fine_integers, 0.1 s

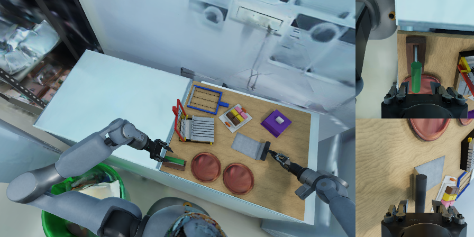R 497 -312 86, 52 56 -64, 11 70 70, 49. L 304 163 138, 7 -64 -77, 100 8 2, 45. Camera 104 57 1068, 39 14 -91, 33 -95 0
49668,-31238,8566,4170,24582,9765,4917,30401,16256,13790,17332,18697,-6114,4499

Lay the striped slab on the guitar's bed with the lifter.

50342,-29183,6781,4240,24655,9858,3794,29683,14816,11560,17396,18717,-6355,3666
